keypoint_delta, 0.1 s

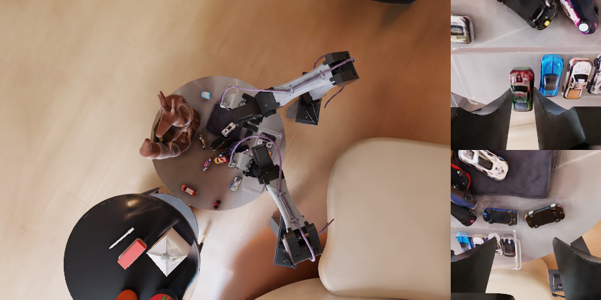R 98 1200 179, -25 97 0, 32 8 94, 77. L 127 1247 -29, -26 96 8, 32 0 95, 27. Camera 1290, -1 100 4, 100 1 0

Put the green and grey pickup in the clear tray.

R500500500502500504499499496 L499502500491500474508500525
